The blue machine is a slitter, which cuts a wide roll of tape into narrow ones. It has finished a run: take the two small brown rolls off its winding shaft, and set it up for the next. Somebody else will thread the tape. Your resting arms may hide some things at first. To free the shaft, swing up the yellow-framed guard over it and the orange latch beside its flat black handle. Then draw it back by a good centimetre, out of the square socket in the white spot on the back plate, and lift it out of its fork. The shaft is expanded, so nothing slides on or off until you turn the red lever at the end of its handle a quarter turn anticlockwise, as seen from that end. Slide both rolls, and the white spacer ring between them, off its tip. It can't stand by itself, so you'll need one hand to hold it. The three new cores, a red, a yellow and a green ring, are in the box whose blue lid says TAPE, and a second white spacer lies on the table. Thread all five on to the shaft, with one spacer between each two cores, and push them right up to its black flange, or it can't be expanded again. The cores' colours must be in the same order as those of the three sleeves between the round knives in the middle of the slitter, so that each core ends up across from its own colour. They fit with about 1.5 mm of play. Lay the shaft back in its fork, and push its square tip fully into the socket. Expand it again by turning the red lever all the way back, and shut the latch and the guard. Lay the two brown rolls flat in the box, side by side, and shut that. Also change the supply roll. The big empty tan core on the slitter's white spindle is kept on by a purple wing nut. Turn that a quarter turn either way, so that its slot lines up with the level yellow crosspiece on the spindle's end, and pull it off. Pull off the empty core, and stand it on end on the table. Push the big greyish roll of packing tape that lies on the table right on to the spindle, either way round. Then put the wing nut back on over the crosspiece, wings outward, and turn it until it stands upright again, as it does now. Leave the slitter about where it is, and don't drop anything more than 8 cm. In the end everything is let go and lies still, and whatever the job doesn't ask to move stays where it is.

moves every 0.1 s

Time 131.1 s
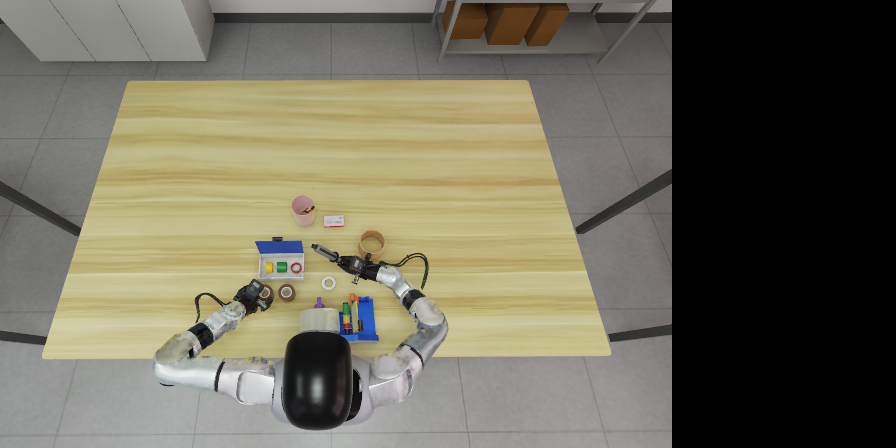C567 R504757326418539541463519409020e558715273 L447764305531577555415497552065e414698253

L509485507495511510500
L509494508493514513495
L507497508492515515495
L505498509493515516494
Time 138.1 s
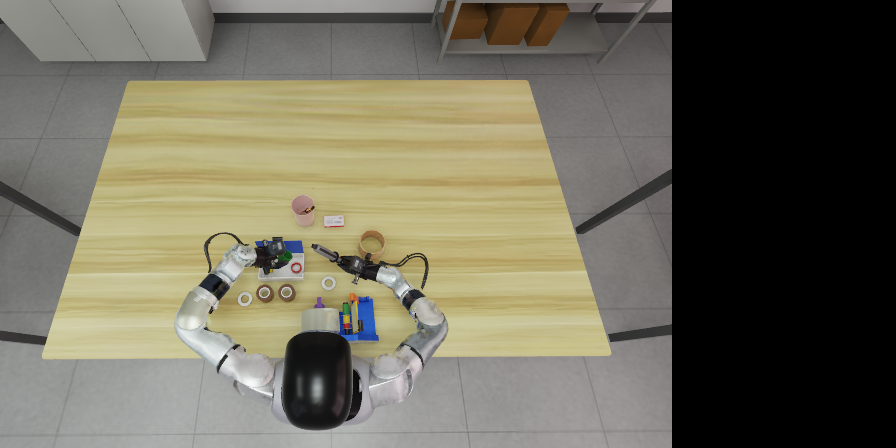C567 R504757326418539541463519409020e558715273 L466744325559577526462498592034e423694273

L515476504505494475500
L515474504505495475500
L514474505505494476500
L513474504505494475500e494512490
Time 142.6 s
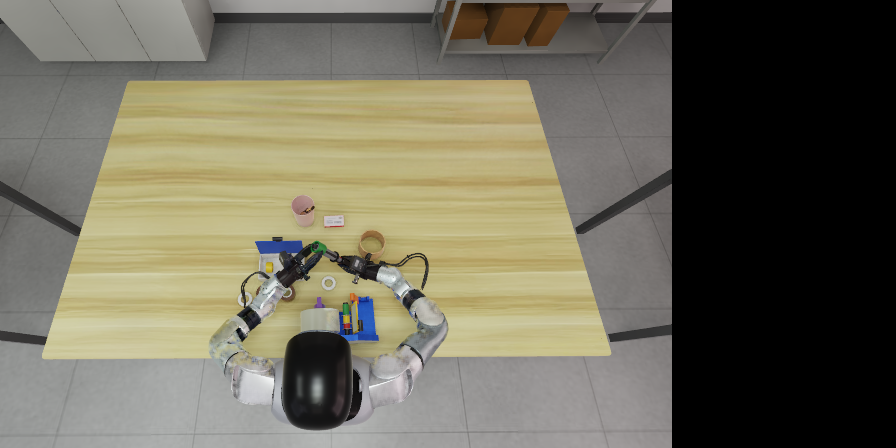C567 R504757326418539542463519409020e558715273 L491730328574472561453542577034e433728265

L515523497
L513520497
L509513498
L507511498
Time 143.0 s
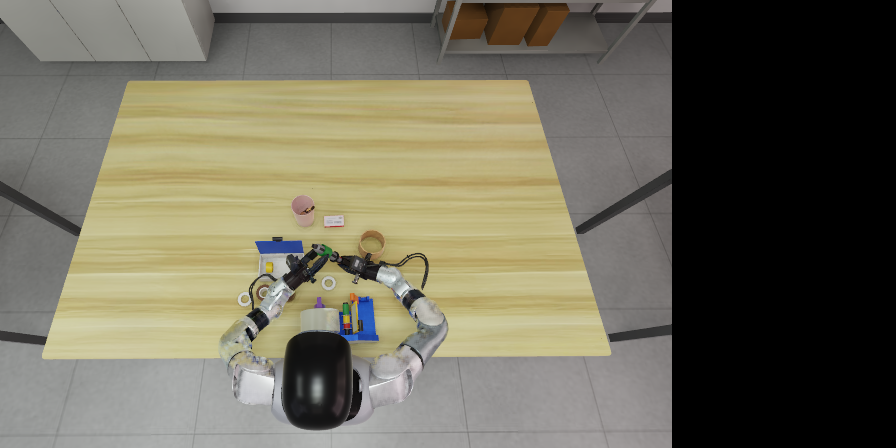C567 R504757326418539542463519409020e558715273 L494735327574472561452542577034e438731265

L508511497
L508512498
L508511498
L507511498
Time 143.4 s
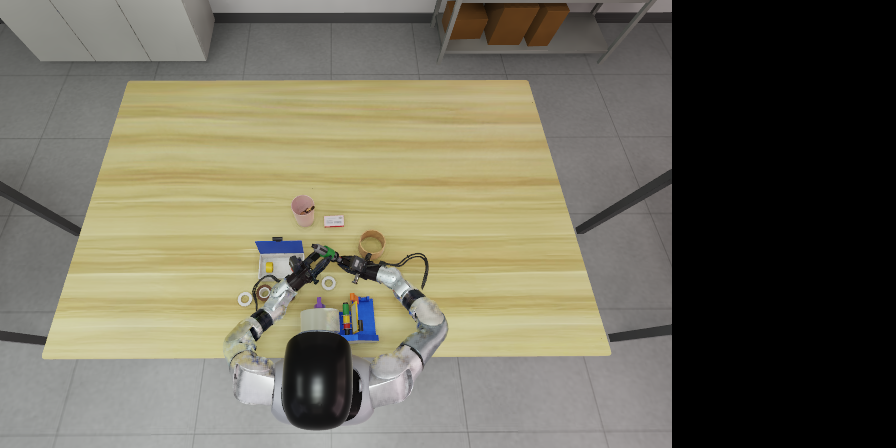C567 R504757326418539542463519409020e558715273 L496738327574471561453542578034e440732265

L507511497
L507510497
L506508498499501502516
L504506498499501502516
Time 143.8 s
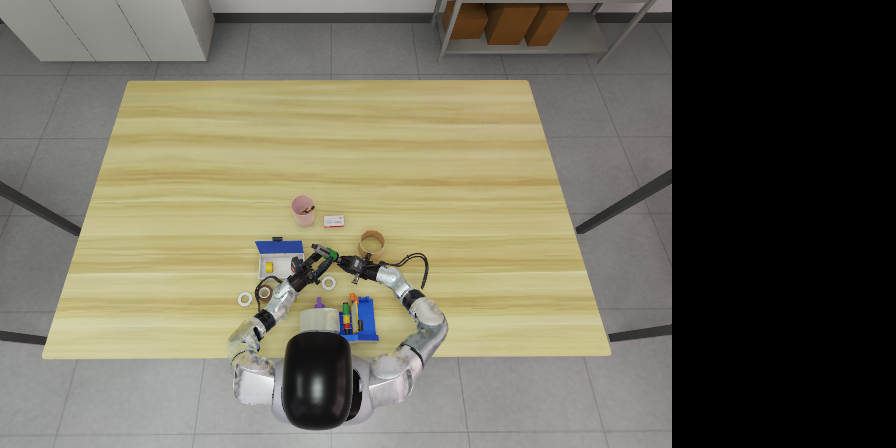C567 R504757326418539541463519409020e558715273 L497739327574472561452542577043e442733265

L504504497499501501510
L504503497
L505503497
L505502496
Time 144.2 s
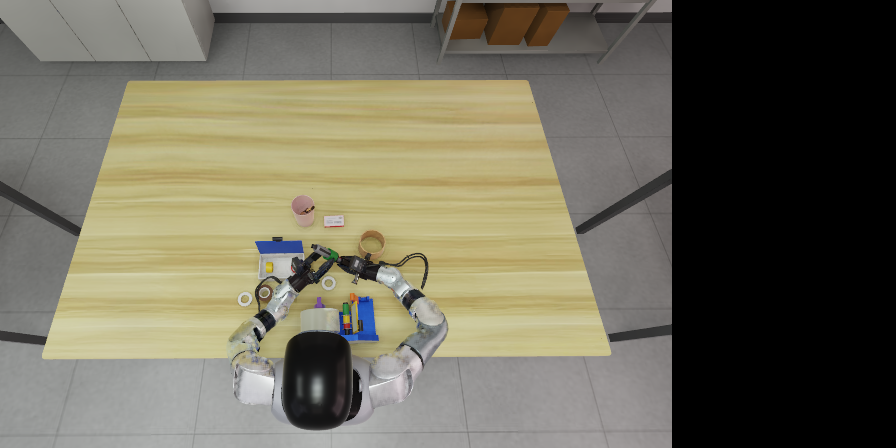C567 R503757326417539541463519409020e558715273 L497740327574473561452542577049e442733265

L504502497
L503501498
hold
hold
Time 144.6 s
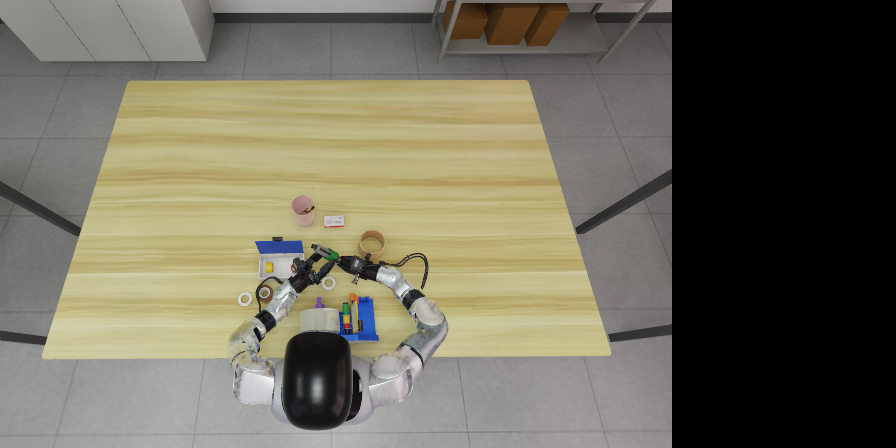C567 R503757326417539541463519409020e558715273 L498740326575473561452542577049e442733265

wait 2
L489504491
L478508482
L479506482
L484505484501502503500
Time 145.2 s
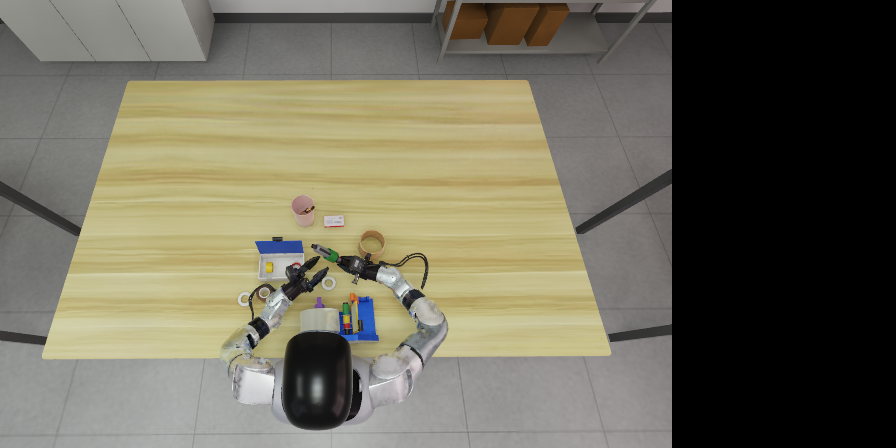C567 R503757326418539541463519409020e558715273 L493744321575474561452542577049e437733261

L485508485500503507500
L490510487499505513500
L498509490498507517500
L502509494497508520500
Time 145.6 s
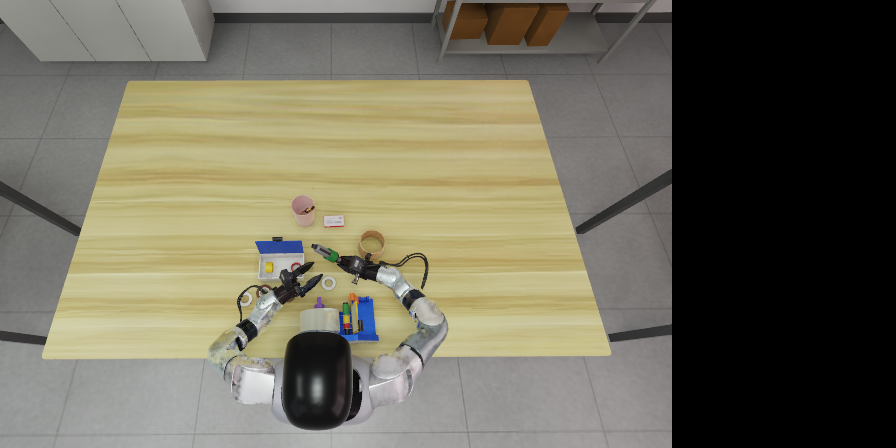C567 R504757326418539541463519409020e558715273 L489747317582488556450534580049e431729260

L502508495497508520500
L503509495496507520505
L503510495497507521505
L503510495497507521500
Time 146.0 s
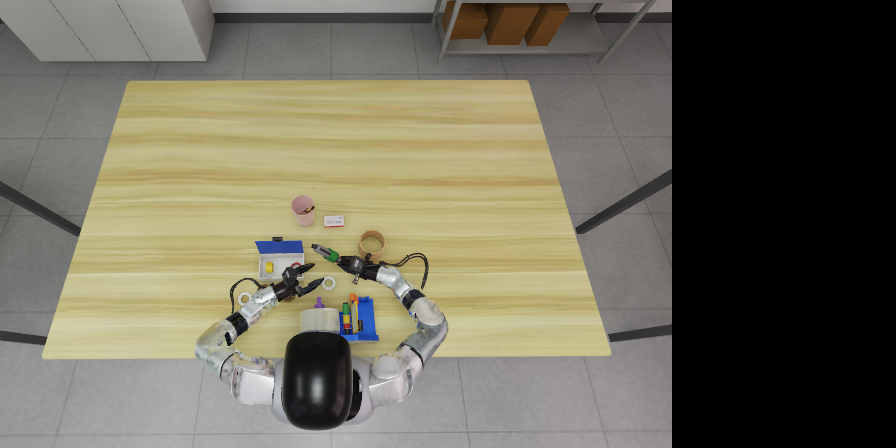C567 R504757326418539541463519409020e558715273 L490749316587511548451524584053e426721263

L502510495497507521500
L501510496496506521500
L501511496496506522500
L500511497496506522505
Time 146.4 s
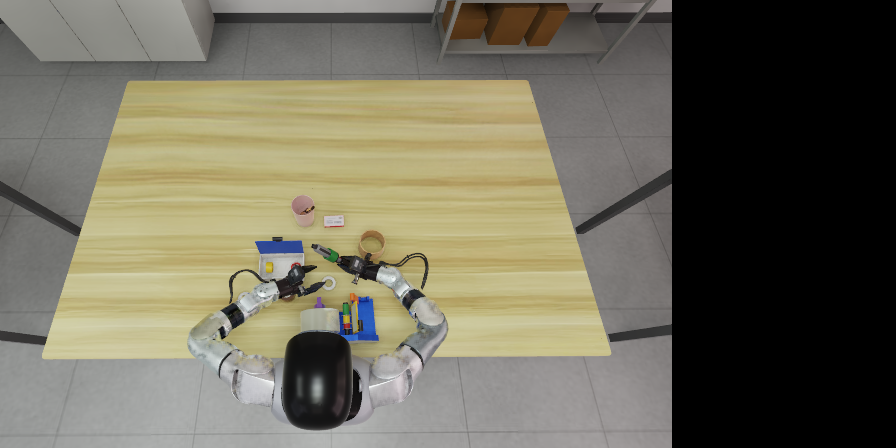C567 R504757326418539541463519409020e558715273 L491753314585535540453515587054e424715266

L499511497497506522505
L498510498497506521500
L497510498497506521500
L497509499497505522500
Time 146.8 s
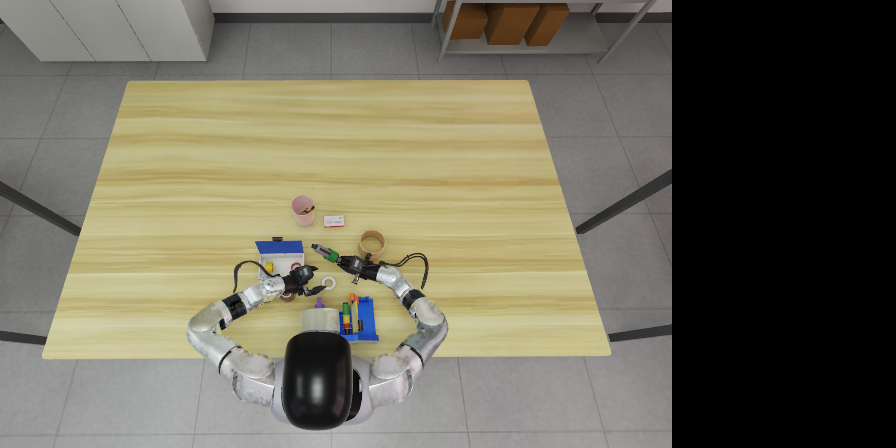C567 R504757326418539541463519409020e558715273 L491756312577557530459506591058e425709272

L498509499497505522500
L498510499497505521500
L497511499496505521500
L498514501497502513500
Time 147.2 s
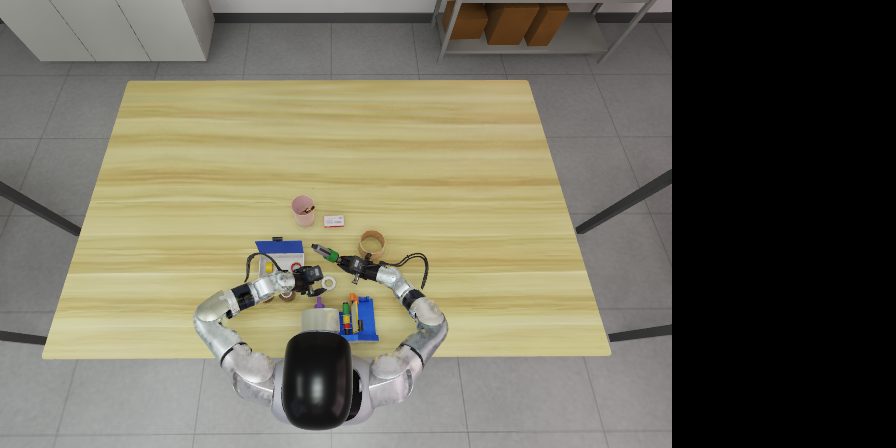C567 R504757326418539541463519409020e558715273 L492759311563575522468500595058e429706277

L499515503498499506500e508510504
L499514506500497502500e504513499
L499509508
L500505509
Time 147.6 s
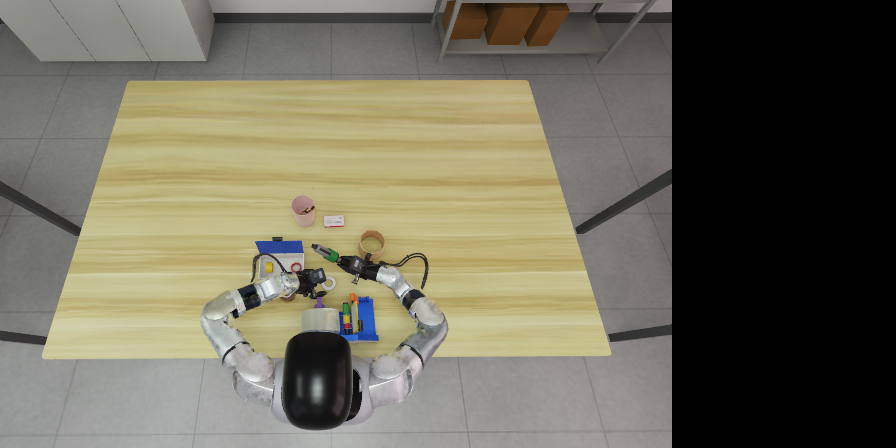C567 R504757326418539541463519409020e558715273 L493765310559578520467500594058e432710278

L500505507
L501505507
L500506506
L500505506
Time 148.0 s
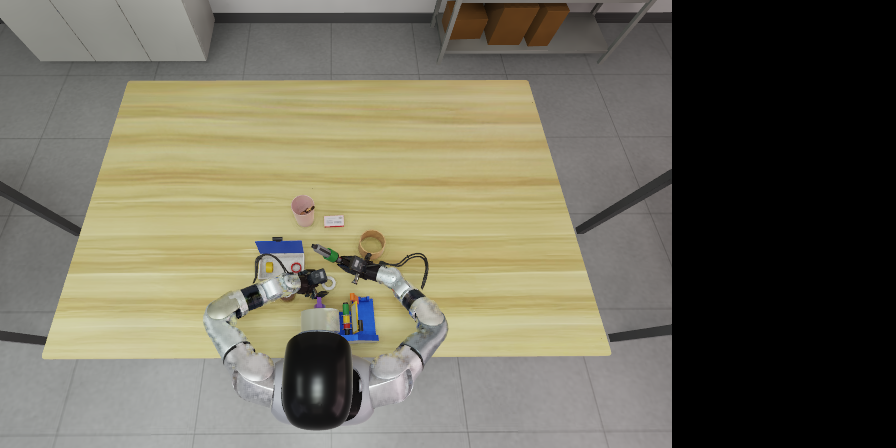C567 R504757326418539541463519409020e558715273 L493768311559578521467500594058e433711278

L499503505
L498500505
L498499504
L499498504
